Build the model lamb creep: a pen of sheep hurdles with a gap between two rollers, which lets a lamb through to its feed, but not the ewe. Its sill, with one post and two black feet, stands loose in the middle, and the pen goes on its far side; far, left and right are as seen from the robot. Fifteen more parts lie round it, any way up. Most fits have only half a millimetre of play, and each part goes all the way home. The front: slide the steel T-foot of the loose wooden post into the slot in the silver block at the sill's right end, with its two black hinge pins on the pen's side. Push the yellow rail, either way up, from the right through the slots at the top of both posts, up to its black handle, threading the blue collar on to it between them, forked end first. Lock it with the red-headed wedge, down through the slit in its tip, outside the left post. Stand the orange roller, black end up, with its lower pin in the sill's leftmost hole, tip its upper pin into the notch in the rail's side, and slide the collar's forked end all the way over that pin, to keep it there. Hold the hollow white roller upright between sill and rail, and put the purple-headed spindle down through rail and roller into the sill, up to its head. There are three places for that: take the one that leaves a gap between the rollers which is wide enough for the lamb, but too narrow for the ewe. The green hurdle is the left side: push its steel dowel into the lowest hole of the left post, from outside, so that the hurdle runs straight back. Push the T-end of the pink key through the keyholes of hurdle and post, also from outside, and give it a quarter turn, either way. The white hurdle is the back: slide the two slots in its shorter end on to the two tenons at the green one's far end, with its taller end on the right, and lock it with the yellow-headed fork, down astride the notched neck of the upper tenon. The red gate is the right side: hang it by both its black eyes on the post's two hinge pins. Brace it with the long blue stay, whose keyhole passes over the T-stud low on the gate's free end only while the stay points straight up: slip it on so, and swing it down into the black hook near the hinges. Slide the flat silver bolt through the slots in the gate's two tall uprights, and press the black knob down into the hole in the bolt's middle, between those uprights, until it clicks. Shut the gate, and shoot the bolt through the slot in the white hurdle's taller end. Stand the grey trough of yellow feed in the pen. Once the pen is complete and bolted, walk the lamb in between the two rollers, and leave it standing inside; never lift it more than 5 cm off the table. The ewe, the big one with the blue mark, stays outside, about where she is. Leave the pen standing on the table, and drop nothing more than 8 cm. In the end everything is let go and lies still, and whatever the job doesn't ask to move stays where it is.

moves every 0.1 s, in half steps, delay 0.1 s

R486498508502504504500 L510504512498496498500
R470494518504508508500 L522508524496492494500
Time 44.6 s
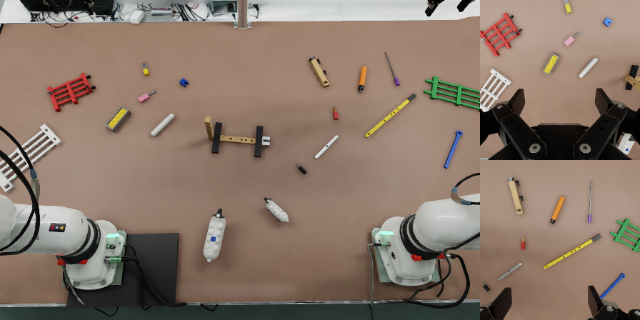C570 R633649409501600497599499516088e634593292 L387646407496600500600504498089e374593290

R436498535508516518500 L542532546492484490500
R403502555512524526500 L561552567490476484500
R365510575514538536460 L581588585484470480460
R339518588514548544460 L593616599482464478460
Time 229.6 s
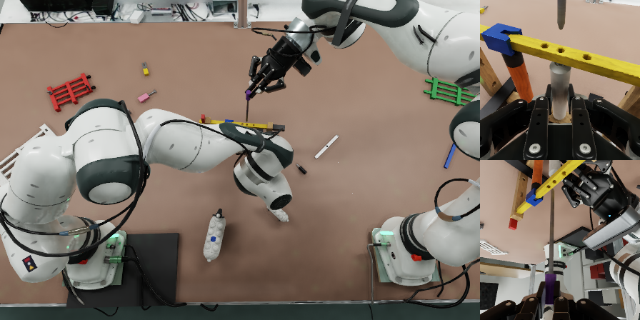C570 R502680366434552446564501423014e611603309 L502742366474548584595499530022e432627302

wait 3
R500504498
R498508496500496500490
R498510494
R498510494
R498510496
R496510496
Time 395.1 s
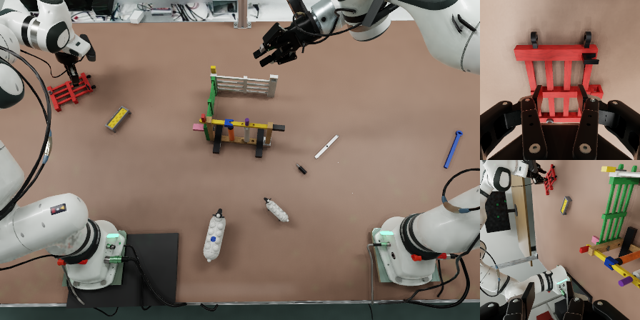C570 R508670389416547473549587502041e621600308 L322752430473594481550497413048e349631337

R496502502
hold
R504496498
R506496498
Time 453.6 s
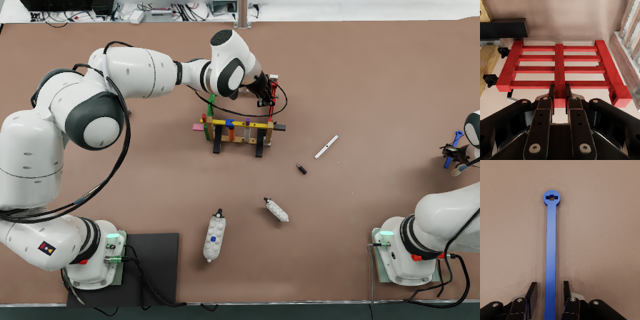C570 R702762348518594529586500448034e651603313 L527735393548587495513499599015e413630326

R500494504
R500494504 L500502496
R500494504 L500502496
R500494502 L500502496
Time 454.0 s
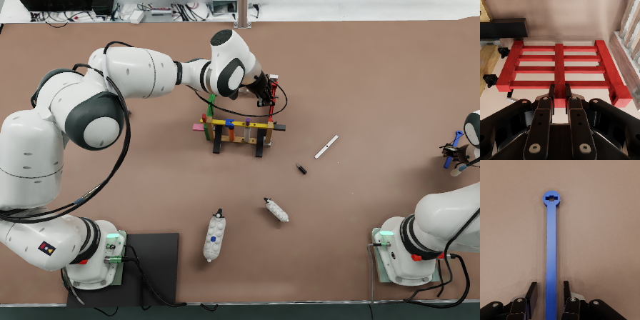C570 R702762349518594529585500447034e651603313 L527735393548587495513499599015e413630326

R500494500 L500502496
R502494498 L500502496
R502494498 L500502496
R500480496 L500502496
R498464494 L500502496
R496448490 L500502496
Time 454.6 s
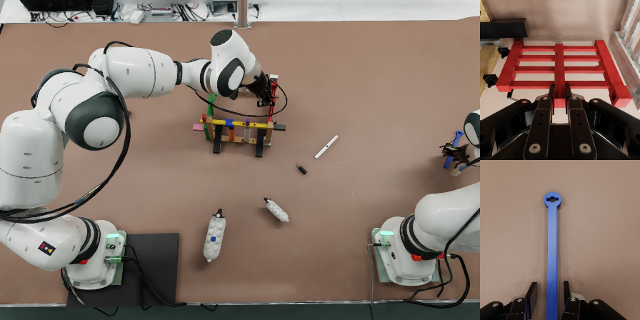C570 R702762349518594529585500448034e651603313 L527735393548587495513499599015e413630326

R490432490 L500502496
R486422486 L500502496
R480420482 L500502496
R478426480 L500502496
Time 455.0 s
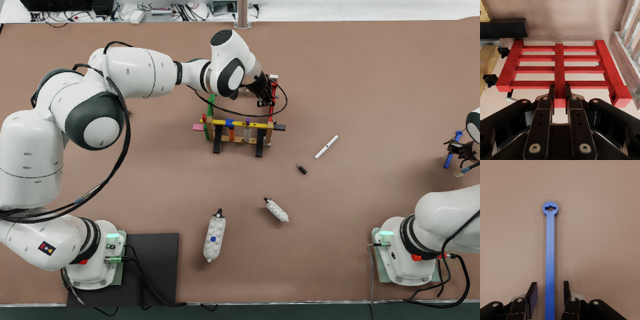C570 R703755349518594528585499447034e650600307 L527735393548587495513499599015e413630326

R478436478 L500502496
R478456478 L500502496
R480472480 L500502496
R484486480 L500502496
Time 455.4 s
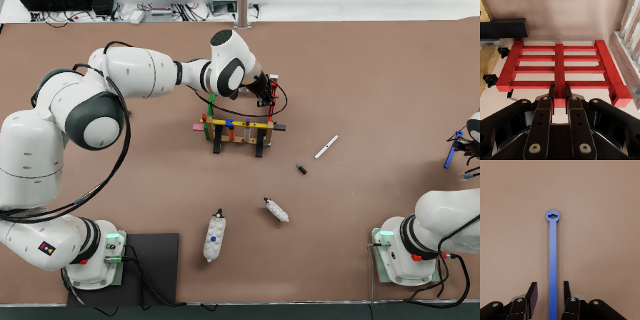C570 R702747349518594529585500447034e647595298 L527735393548587495513499599015e413630326

R488492482 L500502496
R490496484 L500502496
R490494486 L500502496
R490494490 L500502496
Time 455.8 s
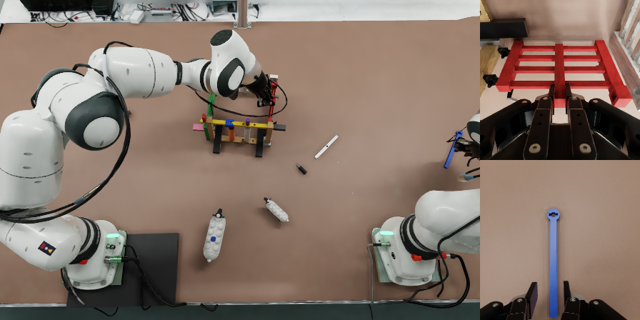C570 R702747347518594529585500447034e646594296 L527735393548587495513499599015e413630326

R492492494 L500502496
R496492498
R498496500 L500502496
hold
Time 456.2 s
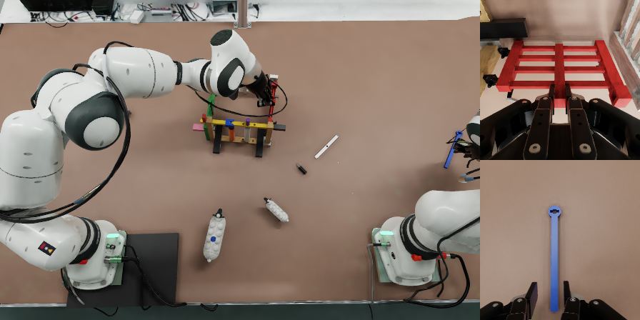C570 R700746346518594530585500448034e645594294 L527735393548587495513499599015e413630326

L500502496
L500502496
R502504500
R502504500
R502504500 L500502496
R502504500 L500502496
R502504500 L500502496
R502504500
R502516502 L500502496
R504528504
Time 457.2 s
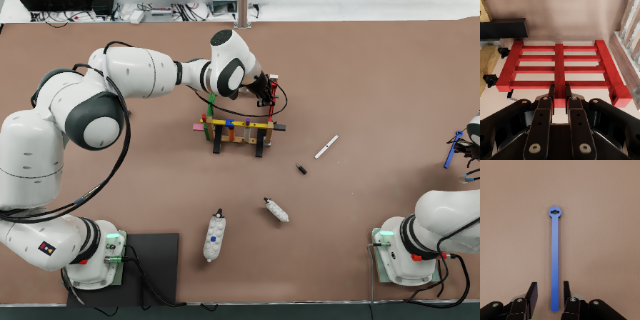C570 R700745346518594530585500447034e645594294 L527735393548587495513499599015e413630326

R506542508
R514554514
R518546516
R520536516
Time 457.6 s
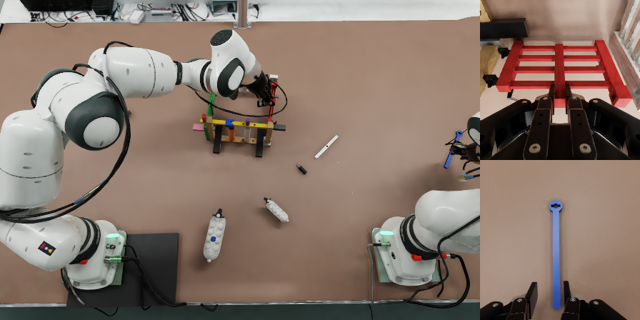C570 R699749345518594530585501447034e647595297 L527735393548587495513499599015e413630326

R514522516
R508512518
R506504518
R504502516
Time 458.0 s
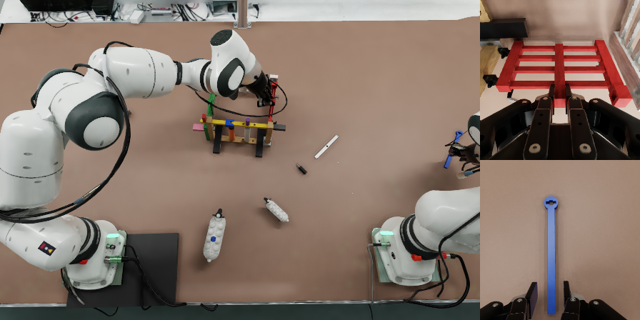C570 R701752346518594528585500447034e649597302 L527735393548587495513499599015e413630326

R504504514
R502506508 L500502496
R502506502
R502504500
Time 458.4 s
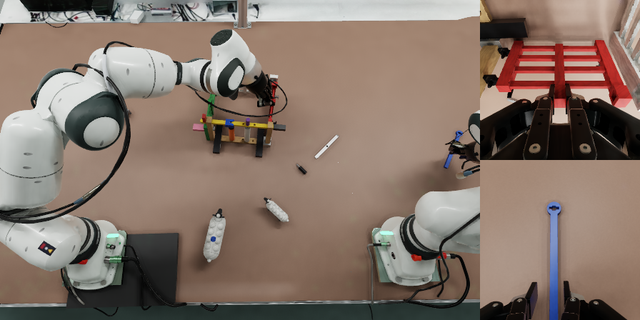C570 R701752348518594530585500448034e649597302 L527735393548587495513499599015e413630326

hold
hold
hold
hold
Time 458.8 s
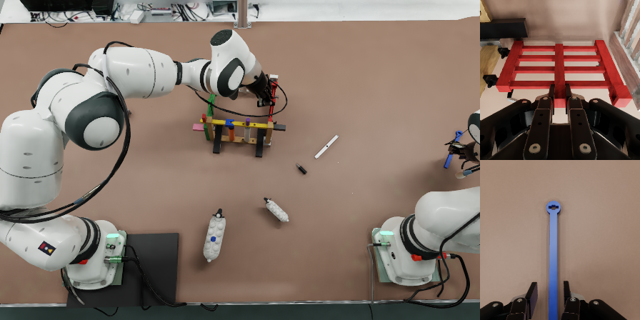C570 R701753348518594529585500448034e649598304 L527735393548587495513499599015e413630326

R500508500
R502520502
R502530504
R506538504
R506538504
R504534504
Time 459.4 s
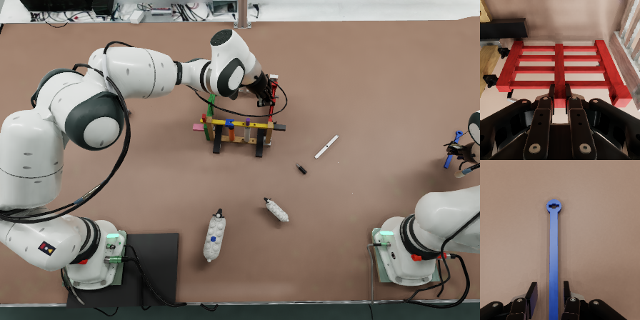C570 R701756348518594531585501447034e650599306 L527735393548587495513499599015e413630326

R502526502
R502516502
R502510502
R500506502
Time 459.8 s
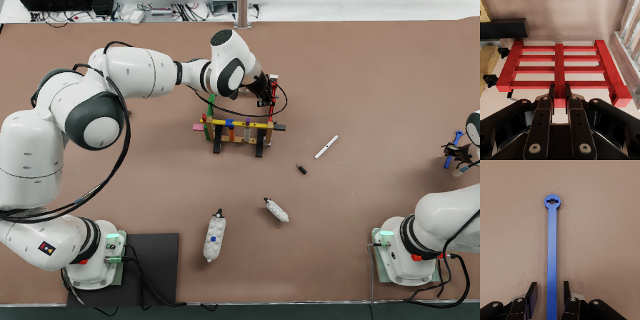C570 R702760348518594530585500448034e651601311 L527735393548587495513499599015e413630326

R500504500
R500504500
R500504500
R498506500
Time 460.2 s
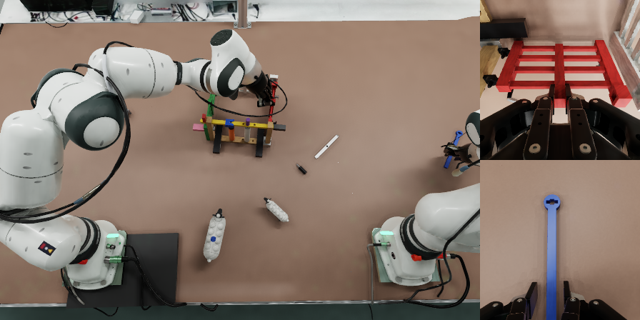C570 R702760349518594530585500448034e651602311 L527735393548587495513499599015e413630326

R498506500
R498506498
R500506498
R500506500
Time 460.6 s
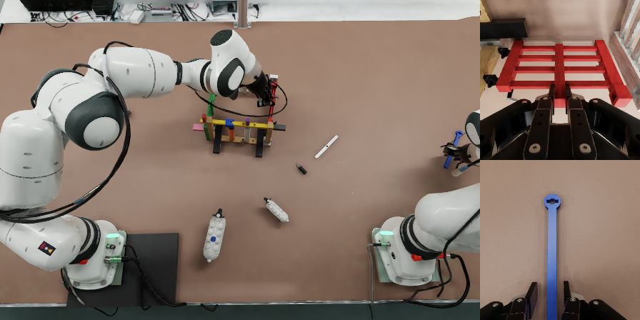C570 R702760349518594530585500448034e651602312 L527735393548587495513499599015e413630326

R500504500
hold
R498502500500500500466
R498502500502500500466
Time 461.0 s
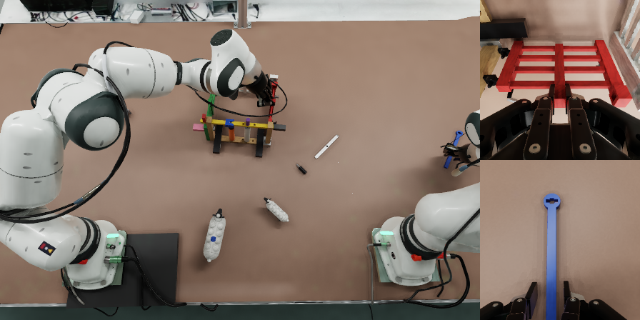C570 R702761349518594530585500448034e651602312 L527735393548587495513499599015e413630326

R498502500502500500466
R500502498500500500481
R500502496500500500489
R498502498500500500489
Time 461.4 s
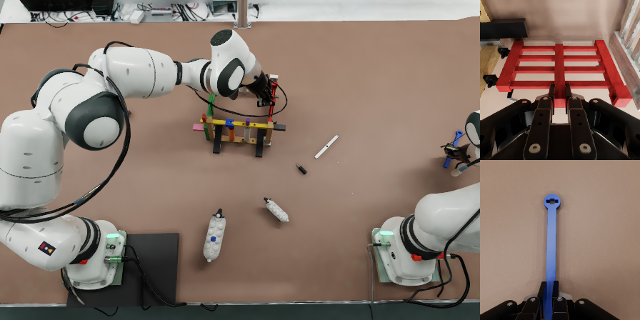C570 R702761349518594530585500447011e651602312 L527735393548587495513499599015e413630326

R498502498500500500489
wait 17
R496484498
R492466498500500504490
R488442512502502506490
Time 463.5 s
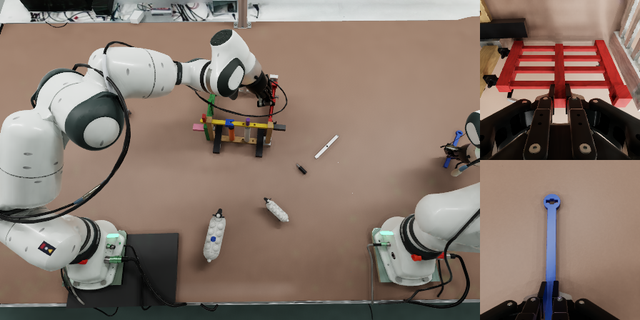C570 R702761349518594530585500448011e651602312 L527735393548587495513499599015e413630326

R484418528508506508490
R473404558516512512490
R469396580522516514490
R451396608528524522490
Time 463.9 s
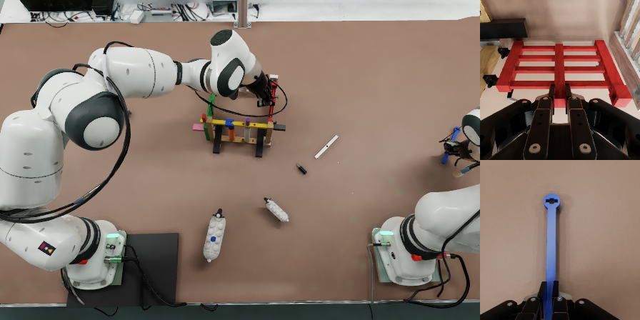C570 R698757354512594531584507446011e649600308 L527735393548587495513499599015e413630326

R433402629530528528490
R407408645530530538490
R389414653528530546490
R373416653524530550490
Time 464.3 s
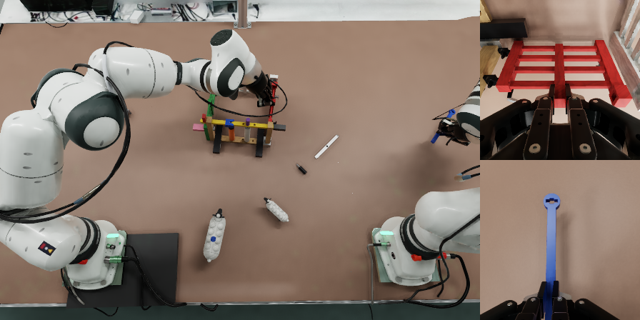C570 R686748371501591542573528438011e645596302 L527735393548587495513499599015e413630326

R367414655521530554490
R359414647513528556490
R353412639509526556490
R347410625503524558490
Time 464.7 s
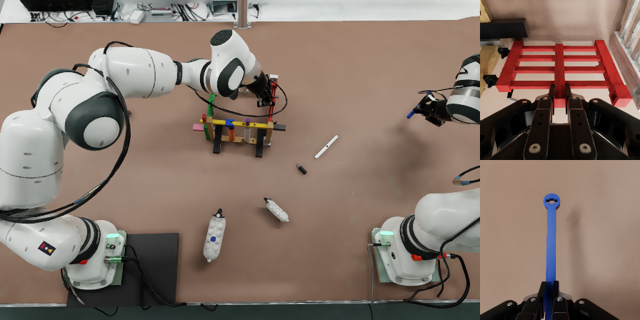C570 R663741392480584550551553432011e642596301 L527735393548587495513499599015e413630326

R339410616499524558490
R333410602491520558490
R329412592487518558490
R325412580481516558490
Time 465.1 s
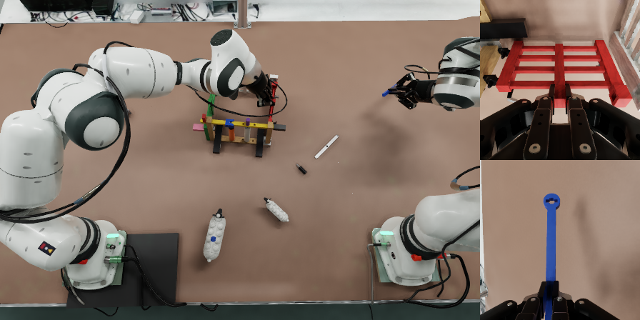C570 R636732407459575552525564427011e639596302 L527735393548587495513499599015e413630326

R321414570477514558490
R319418558471510556490
R318420550465506556490
R314426536461504554490
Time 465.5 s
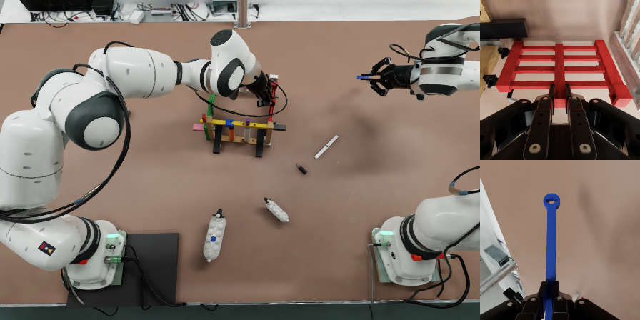C570 R606722414439564546500558419011e635596303 L527735393548587495513499599015e413630326

R312428528457502554490
R312440514452498550490
R312448506450496550490
R330470500452496542490
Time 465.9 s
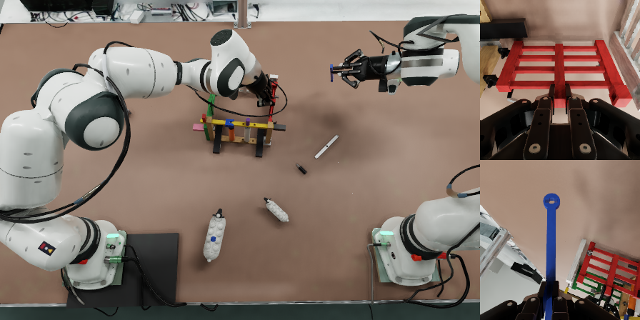C570 R576713414421552532486537408011e632598307 L527735393548587495513499599015e413630326

R348490497454494536490
R382512501462496528490
R406524507470498522490
R432526515478502516490
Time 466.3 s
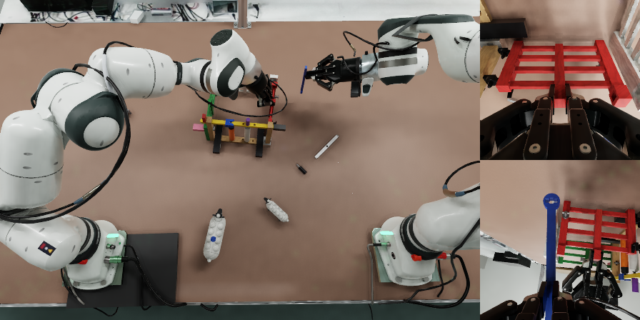C570 R553715408411542517487512402011e630603315 L527735393548587495513499599015e413630326

R446522519484502512490
R456510524490504508490
R462500528492504506490
R468490530496504504490
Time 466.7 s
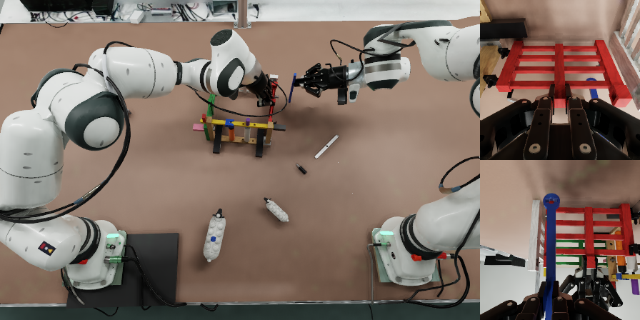C570 R546723407408538512488503401011e628608323 L527735393548587495513499599015e413630326

R472484530
R478482530
R480482530
R486480530
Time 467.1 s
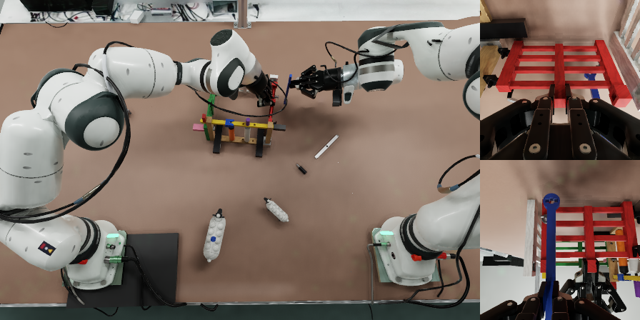C570 R542725407408537512488501401011e628610325 L527735393548587495513499599015e413630326

R490478530
R494476530
R494474528
R496478526
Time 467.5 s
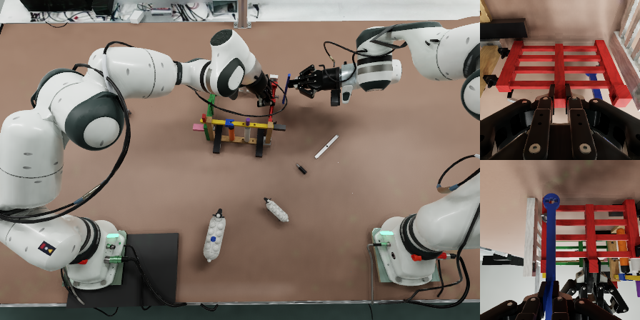C570 R541724408407536512488501401011e627611326 L527735393548587495513499599015e413630326

R500484516
R504490508
R508496500
R508498496
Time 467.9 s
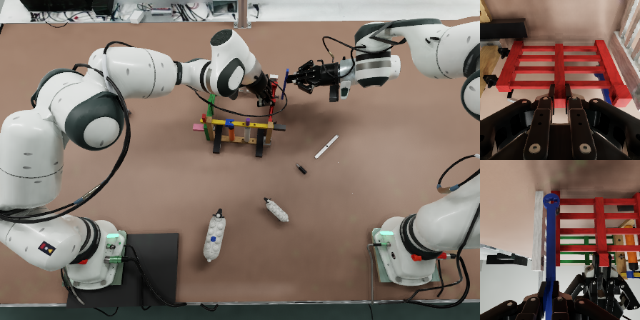C570 R540722411408537514486501401011e627611326 L527735393548587495513499599015e413630326

R506498494
R504498492
R502500490
R502500490
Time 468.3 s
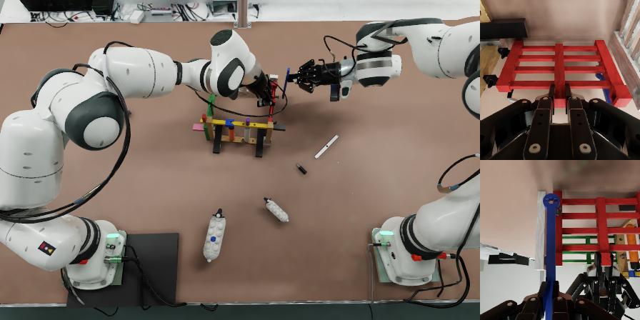C570 R540722411408537514485501401011e628611326 L527735393548587495513499599015e413630326

R502500490
R502498492
R502498494
R502496496
hold
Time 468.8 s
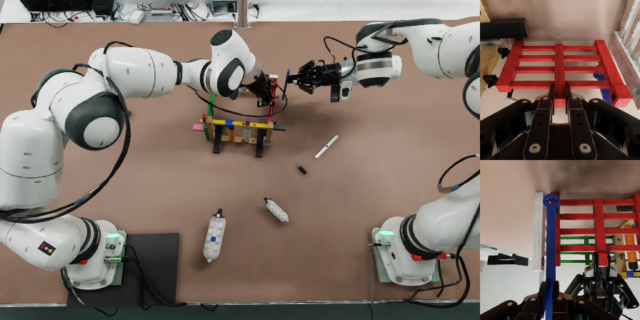C570 R541722410408537514485501401011e628610325 L527735393548587495513499599015e413630326

hold
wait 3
R516496498
R534490496
R560490499502498480490
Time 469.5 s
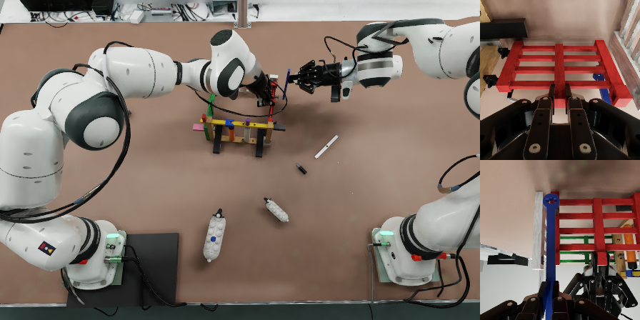C570 R541722410408537514485501401011e628610324 L527735393548587495513499599015e413630326

R578488501504498464490
R576500505507498446490
R562510509509498434490
R548530506511496424490
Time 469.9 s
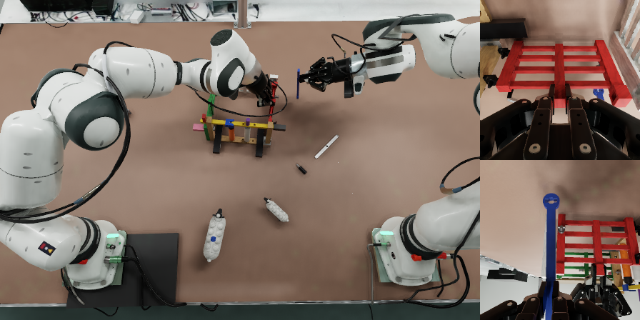C570 R553723411416553513488505401011e628606320 L527735393548587495513499599015e413630326

R538546506511494420490
R532554508509492422490
R532558510507492428490
R534558514505492434490
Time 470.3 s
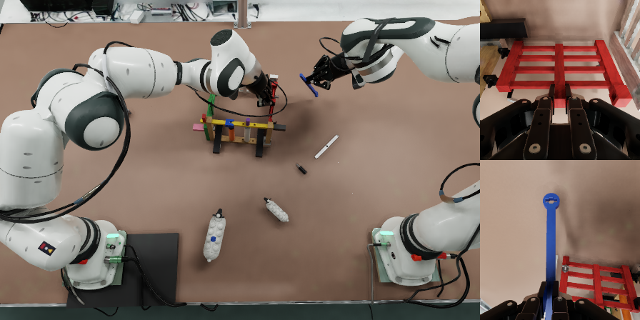C570 R560728412444582513495513401011e623603315 L527735393548587495513499599015e413630326

R536560516503492436490
R536564518503490438490
R532566524501490438490
R530570530499488436490
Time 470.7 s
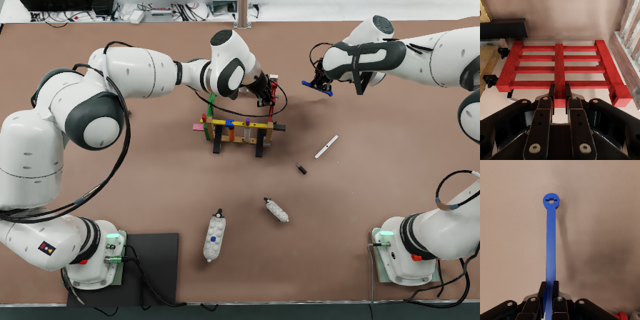C570 R567734412474596512504514401011e616604314 L527735393548587495513499599015e413630326

R530574534497488432490
R534578538493486428490
R536580540493486426490
R530578542493488438490
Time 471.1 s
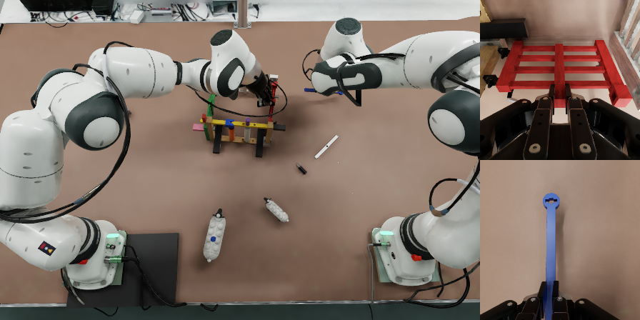C570 R573743412507599509514508401011e607610316 L527735393548587495513499599015e413630326

R524576542494490448490
R516568538496492464490
R510556534500494476490
R506542528500496484490
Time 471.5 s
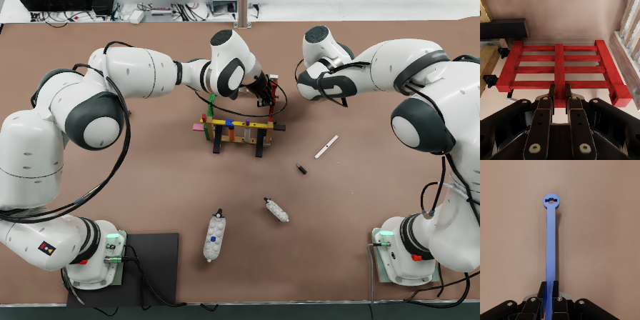C570 R577753414528596506518500402011e597619321 L527735393548587495513499599015e413630326

R502530522502496488490
R500522518502496490490
R498520516502496492490
R496516516502496492490
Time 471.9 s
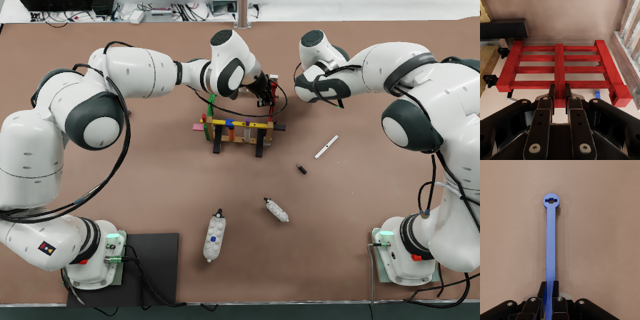C570 R578757415530595505519500402011e595623323 L527735393548587495513499599015e413630326

R496514516502496492490
R496514518502496492490
R496512516502496494490
R496512516502496494490
R496512516502496494490
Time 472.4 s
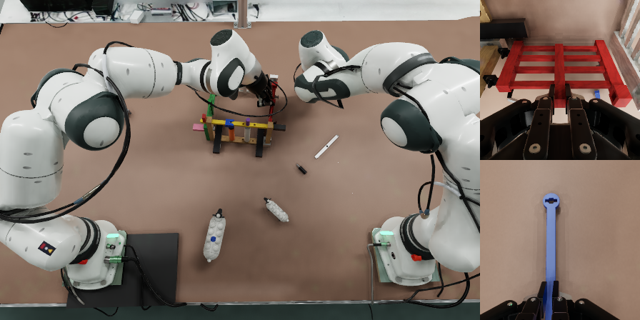C570 R578757415531595505519499402011e594623323 L527735393548587495513499599015e413630326

R496512514502496494490
R496510510502496494490
R498504506
hold
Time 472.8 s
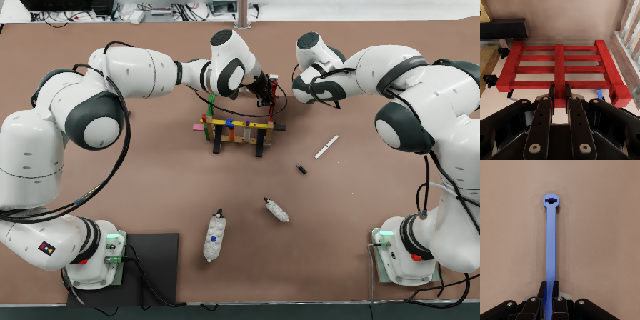C570 R577759417533594507520500402011e592625324 L527735393548587495513499599015e413630326

R502496500
R504494498
R504494496
R502496494
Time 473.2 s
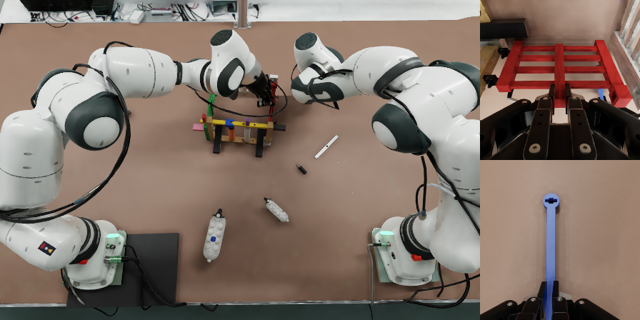C570 R577759418534594508521500402011e591626324 L527735393548587495513499599015e413630326

R502496494
R500496494
R500496494
R500496496
R500496496
R500498496
R500498494
R500500494
R502502494
